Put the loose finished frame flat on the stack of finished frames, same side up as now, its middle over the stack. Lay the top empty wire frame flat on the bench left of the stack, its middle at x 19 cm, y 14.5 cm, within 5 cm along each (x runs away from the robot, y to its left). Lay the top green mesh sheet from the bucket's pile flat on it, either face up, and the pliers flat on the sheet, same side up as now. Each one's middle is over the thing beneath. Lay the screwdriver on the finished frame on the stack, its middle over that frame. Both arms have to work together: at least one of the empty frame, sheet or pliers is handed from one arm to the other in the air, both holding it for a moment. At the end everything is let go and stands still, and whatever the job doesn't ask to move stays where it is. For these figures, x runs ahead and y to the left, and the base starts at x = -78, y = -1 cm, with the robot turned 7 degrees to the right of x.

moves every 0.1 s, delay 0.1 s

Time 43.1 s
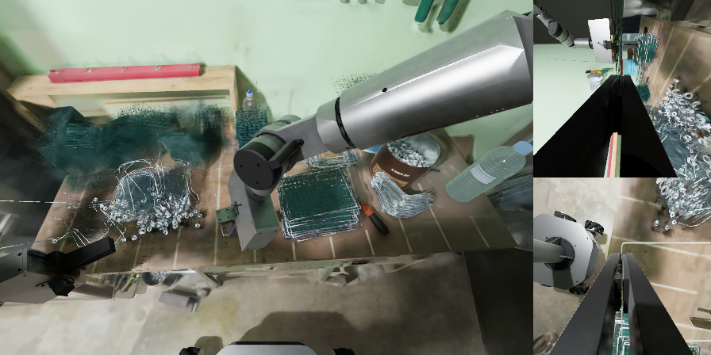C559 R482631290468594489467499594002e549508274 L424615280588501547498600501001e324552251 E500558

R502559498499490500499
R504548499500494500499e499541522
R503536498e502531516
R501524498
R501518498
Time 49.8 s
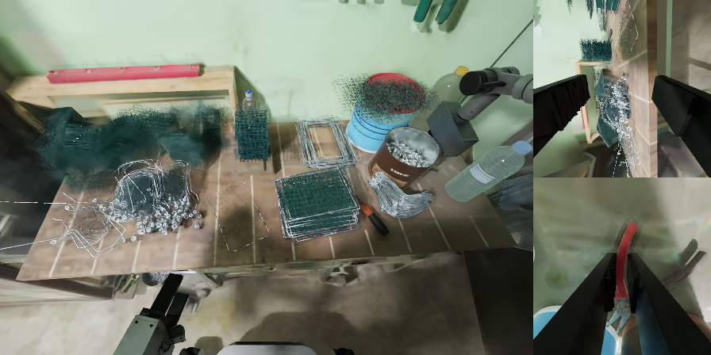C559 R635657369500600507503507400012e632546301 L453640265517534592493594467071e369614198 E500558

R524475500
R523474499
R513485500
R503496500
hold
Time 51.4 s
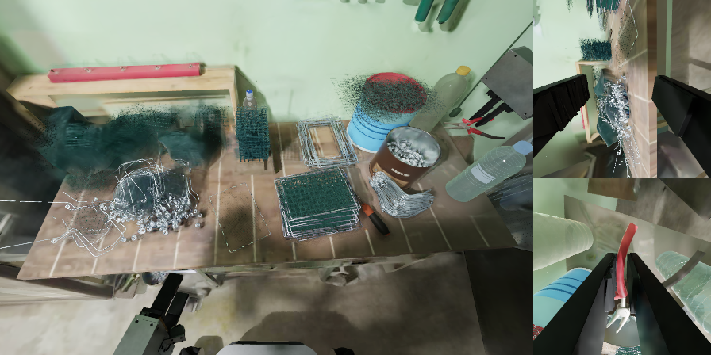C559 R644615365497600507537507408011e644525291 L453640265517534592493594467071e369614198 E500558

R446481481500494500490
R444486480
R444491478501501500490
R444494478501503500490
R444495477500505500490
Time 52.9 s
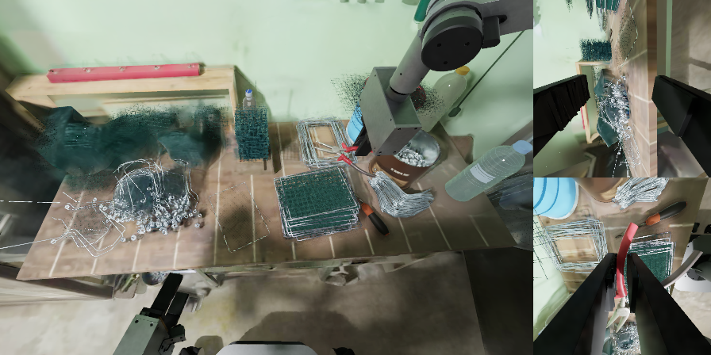C559 R551610332500600508499508400011e604502293 L453640265517534592493594467071e370614198 E500558

R442505482500511500490e443500496
R442507481500511500490e443504493
R443509482500511499490
R442513481500511500490
R443516481500511500490
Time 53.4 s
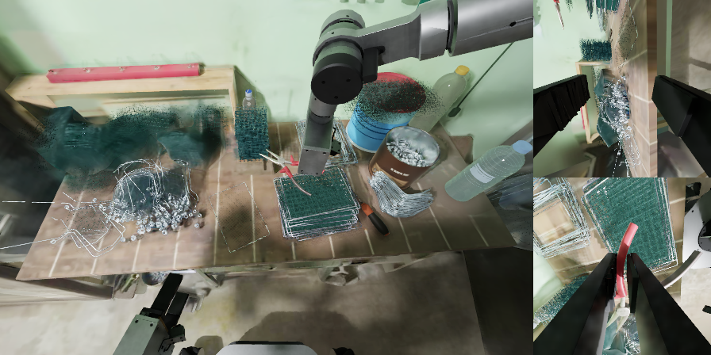C559 R518614323501600508476508403011e574507290 L453640265517534592493594467071e370614198 E500558

R446523481500510500490
R448529481500510500490
R456540483500508500490
R465549485499506500490
R476554488499504499490e476554497
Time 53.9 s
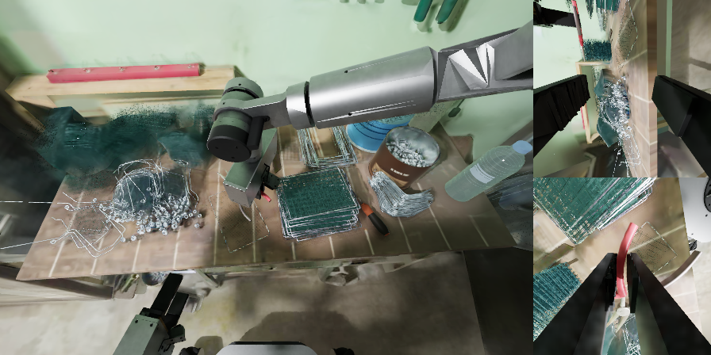C559 R492632314502600507459507409011e551525285 L453640265517534592493594467071e370614198 E500558

R484556490500503500490e483554497
R492546492
R497535495
R499524498
R500517498
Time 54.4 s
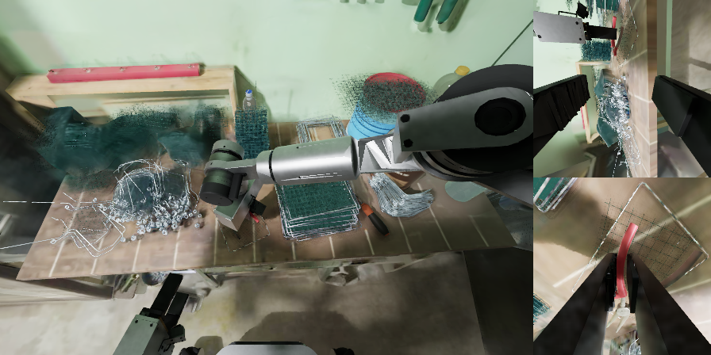C559 R488654311503600506456507411011e545545284 L453640265517534592493594467071e370614198 E500558

R500509499500500500517e502515502
R500503499500501500517e505511504
R499501498499501500507
R500500499
hold
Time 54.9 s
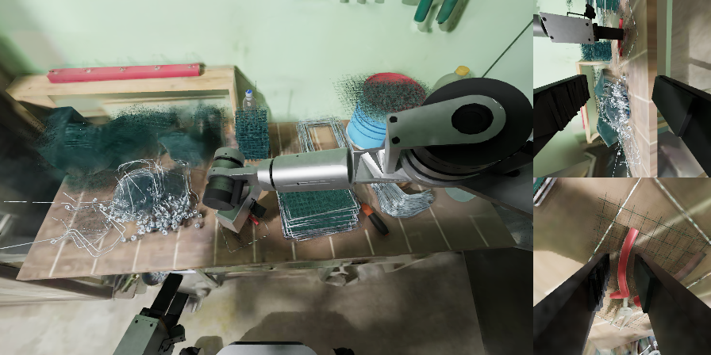C559 R488656312503600507455508411027e545548285 L453640265517534592493594467071e370614198 E500558

hold
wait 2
R501482500500500500510
R502464500500500500510
R508450499
R514441497
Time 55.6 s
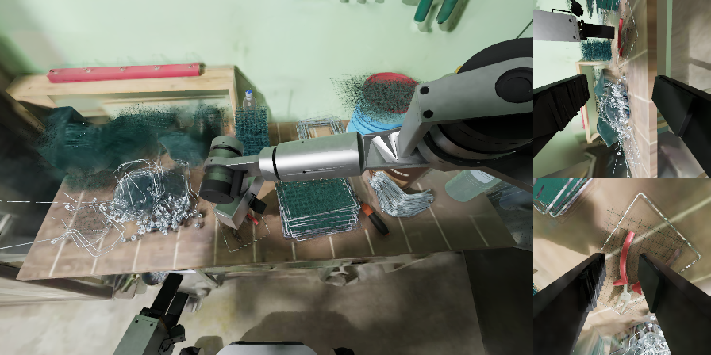C559 R490643311503600507456507410037e550538287 L453640265517534592493594467071e370614198 E500558

R526445493
R535452490e542452514
R547463489e548458513
R553473487
R558482490
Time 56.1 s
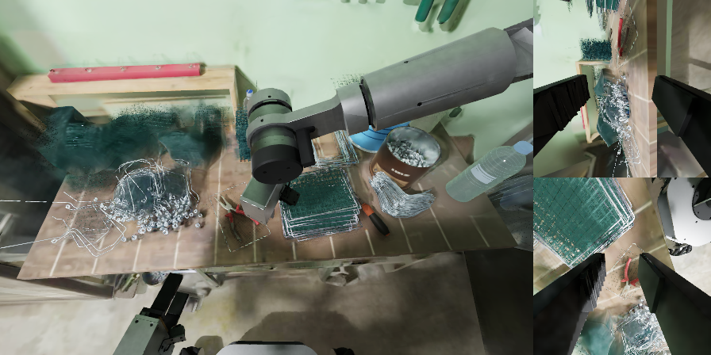C559 R511621303503600507456507410037e571514292 L453640265517534592493594467071e370614198 E500558

R560489491
R562496493
R561501495e545476494
R562507498e541480492
R562510500
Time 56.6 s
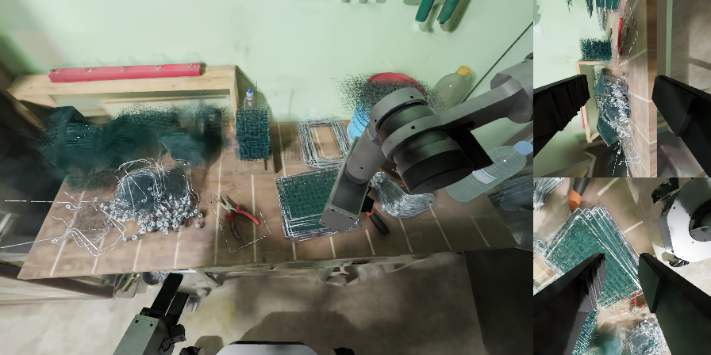C559 R544620299502600507456507410037e596501292 L453640265517534592493594467071e369614198 E500558

R558518505502507501500
R555525508504512502500
R544528511505517502500
R531529513506522503500e502509507
R521530514508525503500e497518513
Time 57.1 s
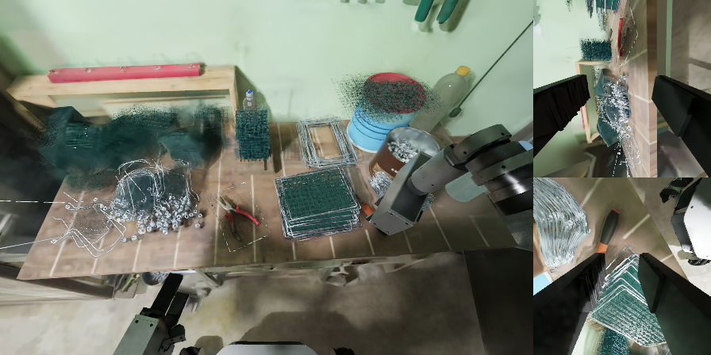C559 R569633305500599515432511427037e610503294 L453640265517534592493594467071e369614198 E500558

R517531516509527503500
R510533513506522503500
R507534511504517502500
R504520505502509501500
R502506499
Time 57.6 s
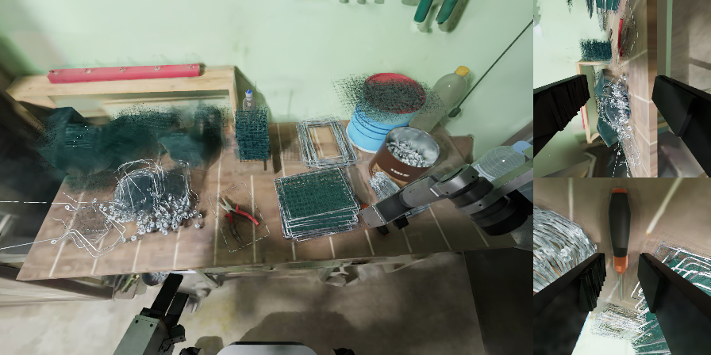C559 R575648311504597525411515458037e610517301 L453640265517534592493594467071e369614198 E500558

hold
hold
R500508502
R501516505
R502518505
R502517504
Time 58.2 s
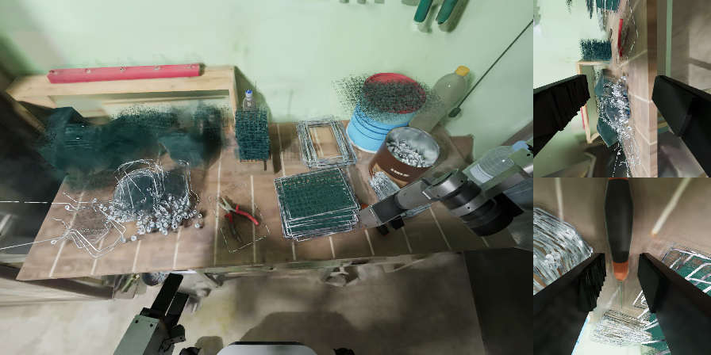C559 R575653313504597525411515457037e610520303 L453640265517534592493594467071e370614198 E500558

R501511502
R500500500500500500500
R500500500 B500500500
hold
hold
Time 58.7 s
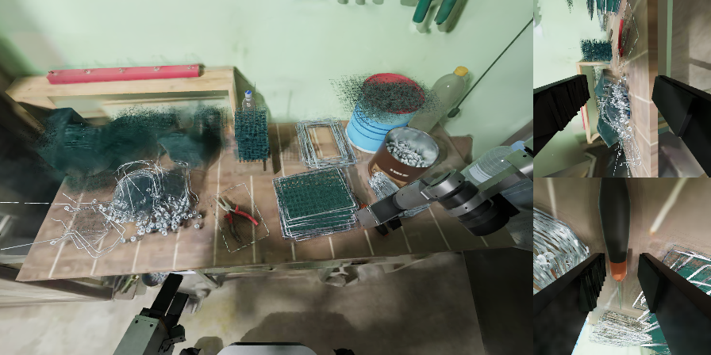C559 R574653313503597525411514457037e611522303 L453640265517534593493594467071e369614198 E500558

hold
R504499494500499501500
R508497488501498502500
R509499486
R510501486501499501500
R506505493
R502510500
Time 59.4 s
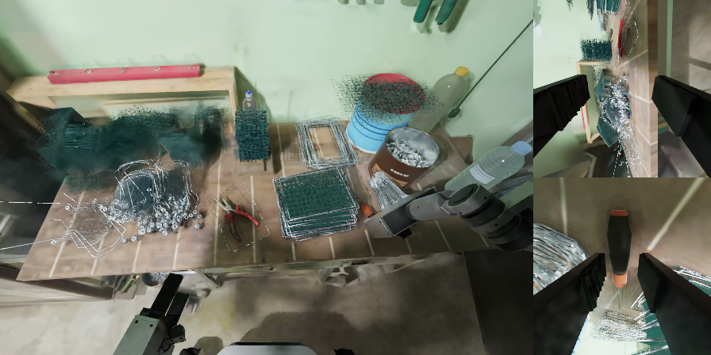C559 R578653307500596527411512455037e615523303 L453640265517534593493594467071e369614198 E500558

R500510502
R500508501e493504503
R500507501e493501502
R501506501
R501503501500500500463
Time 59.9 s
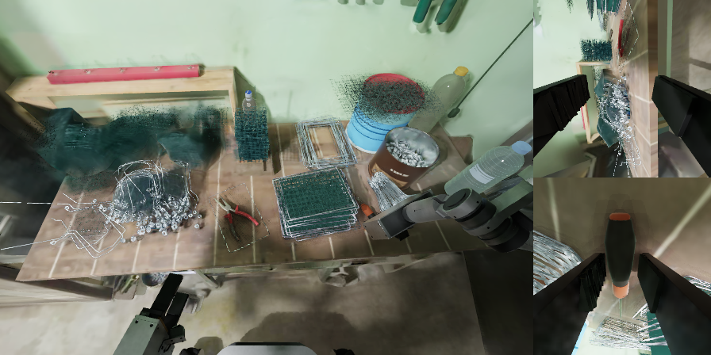C559 R578657308500596527411513455037e614526304 L453640265517534593493594467071e369614198 E500558

R500501500500500500463
R500500500500500500476
R500500500500500500476
R500501500500500500476
hold
R499491500
R499481501
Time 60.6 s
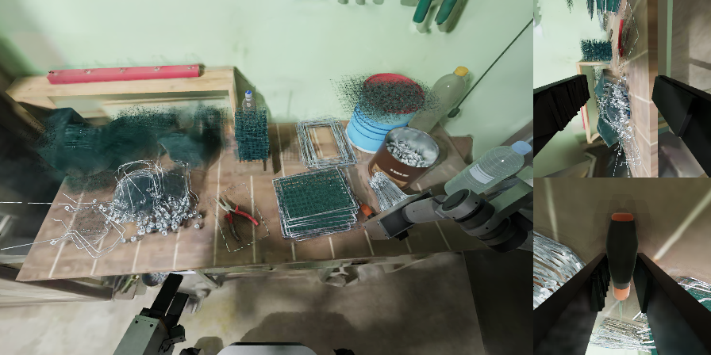C559 R577655308500596527411512455025e614524303 L453640265517534593493594467071e369614198 E500558

R498478505
R496479507
R497488505e494484495
R499497502e495493498
hold
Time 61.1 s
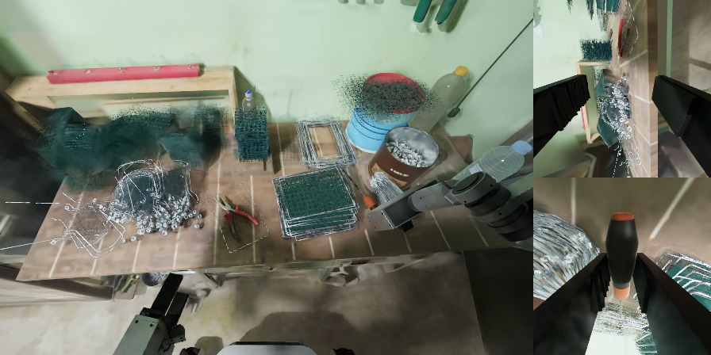C559 R577648310500596527412513455025e613514300 L453640265517534593493594467071e369614198 E500558

hold
hold
R497483508
R494467515
R489456524
R485449529
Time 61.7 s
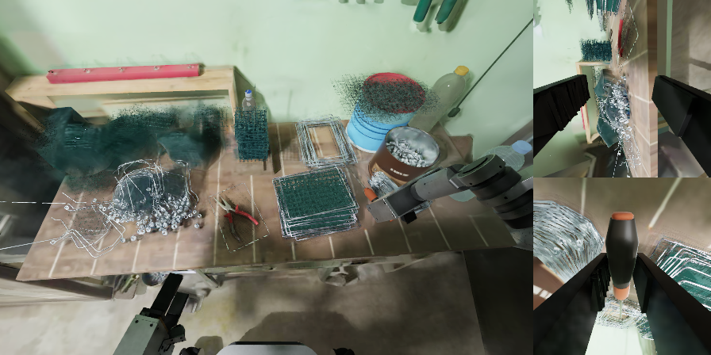C559 R574636315500597526412512455025e611504295 L453640265517534592493594467071e369614198 E500558

R479453523501497501490
R474461515501494501490
R468476506501482500490
R464487499501470500490
R465497494500464500490
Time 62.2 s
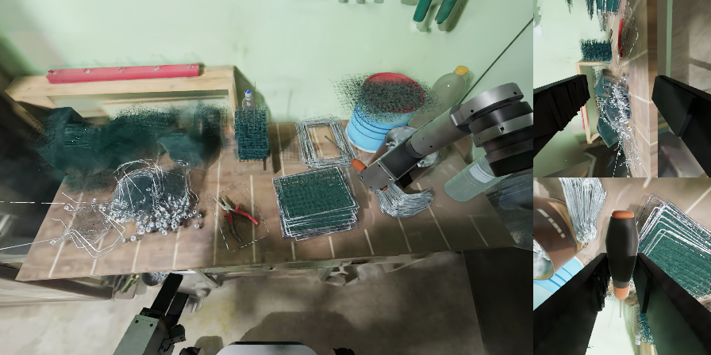C559 R560619322493596526428513431025e606492286 L453640265517534592493594467071e369614198 E500558

R465504492500461501490
R470510492500464501490
R474514493500466500490
R482517495499476500490
R489520496499486500490
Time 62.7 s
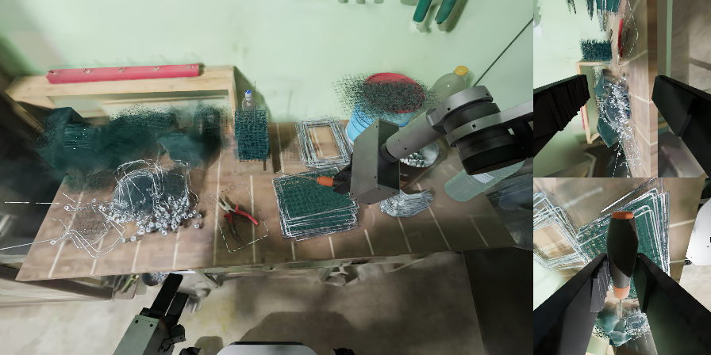C559 R544624318477596516485513402025e606498291 L453640265517534593493594467071e369614198 E500558

R494517497500492500490e489509507
R498514498500497500490e489505504
R500507500500499499516
R501502500500500500516
R500500500500499500510
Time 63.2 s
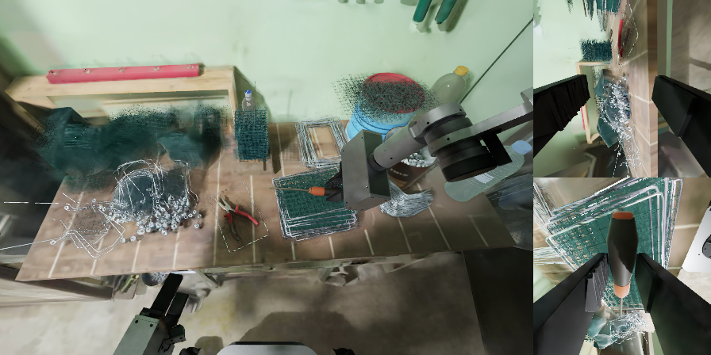C559 R542630318476596514492513401040e604501294 L453640265517534593493594467071e369614198 E500558

hold
R504488497
R508477495
R515466492
R522460488
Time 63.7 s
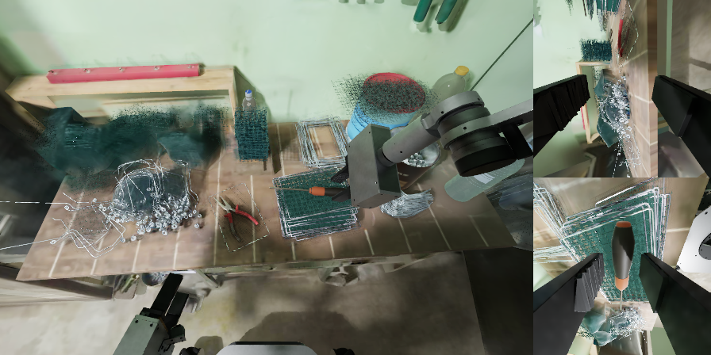C559 R547622315477596514493512401040e609497290 L453640265517534593493594467071e369614198 E500558

R522467489
R522475490
R513487494
R502496500e501495494
Re496496497
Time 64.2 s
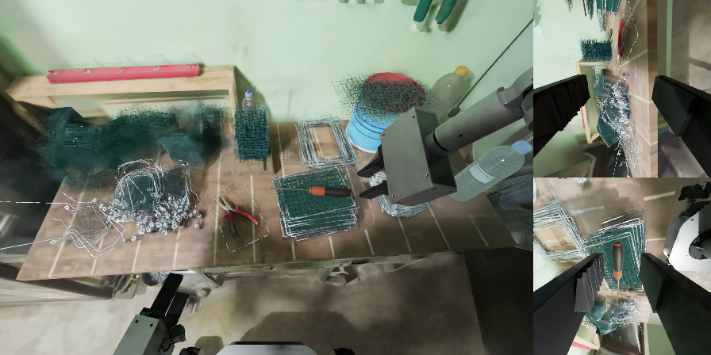C559 R555611311476596514493512401040e623491281 L453640265517534592493594467071e369614198 E500558

hold
hold
hold
hold
hold
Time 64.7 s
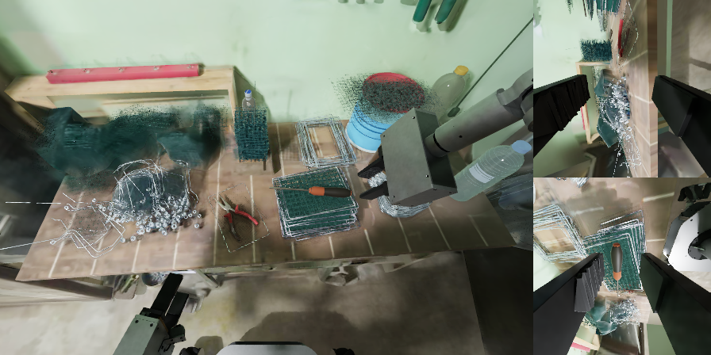C559 R555611311476596514493513401040e622490281 L453640265517534593493594467071e369614198 E500558

hold
hold
hold
hold
hold
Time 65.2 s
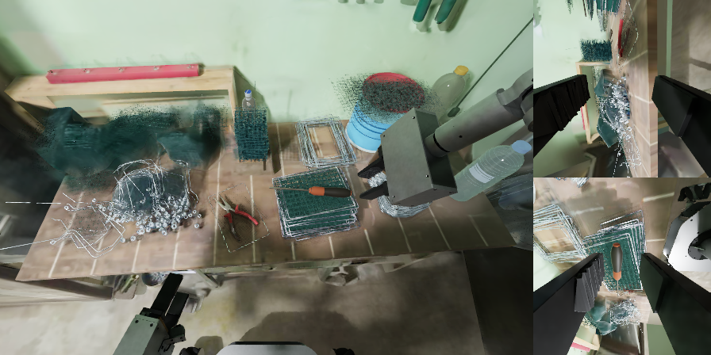C559 R555611311476596514493513401040e622490281 L453640265517534593493594467071e369614198 E500558

hold
hold
hold
hold
hold
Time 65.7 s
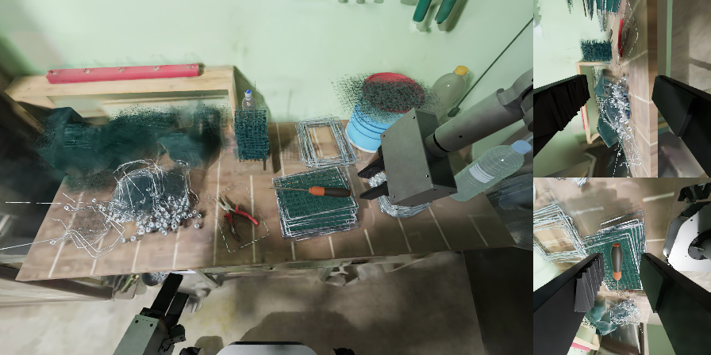C559 R555611311476596514493513401040e622490281 L453640265517534593493594467071e369614198 E500558

done
